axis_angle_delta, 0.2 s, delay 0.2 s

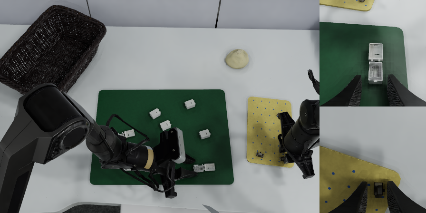R 231 -313 20, 2 -1 -100, -98 -22 -2, 23. L 198 -70 16, 7 -80 -59, -100 -9 1, 29. Camera -120 -2 866, 50 1 -86, 1 -100 -1

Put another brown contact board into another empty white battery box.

right position: -0.1 -0.1 -0.5; rotation: -0.31 0.91 -0.28 0.8
left position: 0.0 -0.3 0.1; rotation: -0.74 -0.56 -0.37 1.4; gripper: 3.0
